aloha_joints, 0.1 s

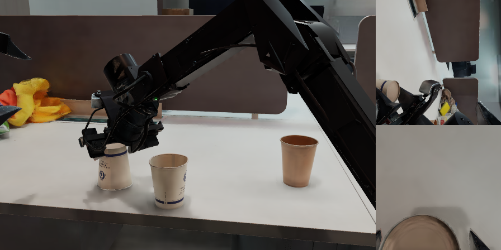R joints 53 131 104 -17 7 7, 382 183 67, 50 50 -70, 69 -72 -2, 73. L joints 23 28 25 -8 35 -72, 268 300 228, 95 -23 -20, 15 -22 96, 83. Camera -325 -90 339, 95 16 -27, 16 -99 0
[0.400, 0.497, 0.432, -0.139, 0.612, -1.253, 0.94, 0.933, 2.292, 1.818, -0.292, 0.122, 0.119, 0.83]

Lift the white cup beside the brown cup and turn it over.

[0.397, 0.503, 0.434, -0.151, 0.613, -1.250, 0.94, 0.933, 2.276, 1.807, -0.298, 0.118, 0.125, 0.84]
